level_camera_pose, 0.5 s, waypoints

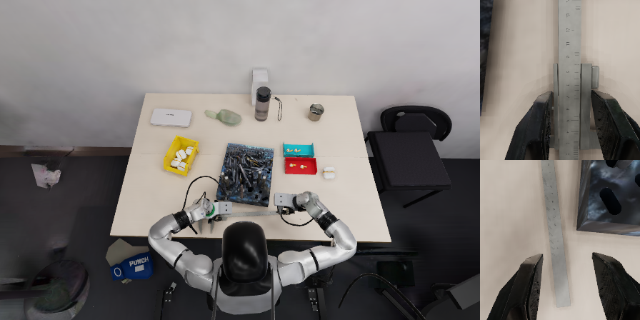R 150 1000 286, -58 81 6, 6 -4 100, 38. L -94 1061 266, 36 93 2, 5 0 -100, 29. Camera 1076, -1 89 45, 100 1 0
R537750321442581506506496600038 L477765316536593502505500400029

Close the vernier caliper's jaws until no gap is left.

R544760320460592497495501600038 L477765317537593501504500400000
